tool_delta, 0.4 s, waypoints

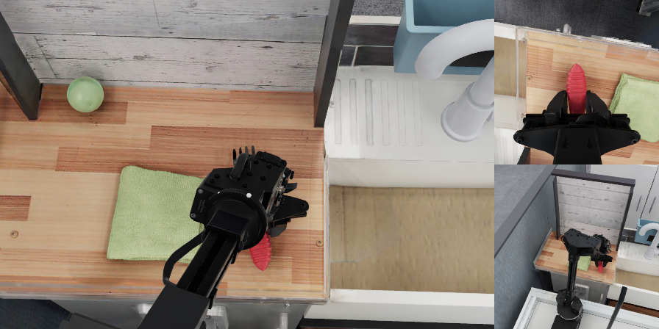R 10 727 187, 0 100 2, -99 0 -14, 23. Camera 904, 0 94 33, 100 0 0

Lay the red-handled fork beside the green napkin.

R504497510501501514485
